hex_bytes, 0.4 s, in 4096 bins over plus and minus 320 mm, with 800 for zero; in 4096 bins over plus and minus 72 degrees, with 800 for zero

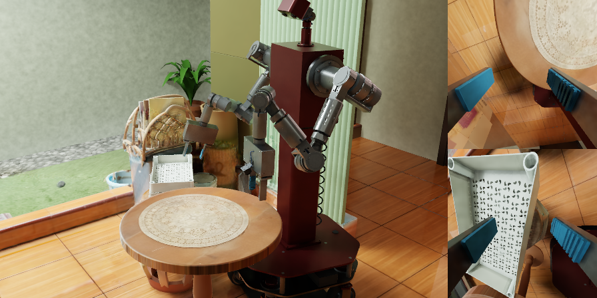R -145 802 2121, -31 94 13, 93 27 24, 74. L 107 658 1411, -1 100 1, -34 -1 94, 74. Camera 847, 0 34 94, 100 0 0

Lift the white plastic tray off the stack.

87A7ED7DA7D1879881000800800800800800800000
